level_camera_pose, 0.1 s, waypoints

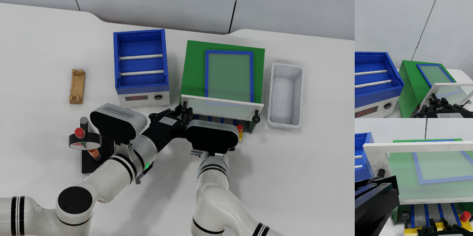R 86 972 291, 9 73 68, 99 -1 -12, 14. L 12 862 298, 53 50 68, 85 -36 -39, 17. Camera 1025, 0 95 32, 100 0 0
R522743323509573568599499488014 L503715325553550568585464461017

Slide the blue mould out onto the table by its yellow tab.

R519744306507585552599500487000 L503715325552550569585465461000
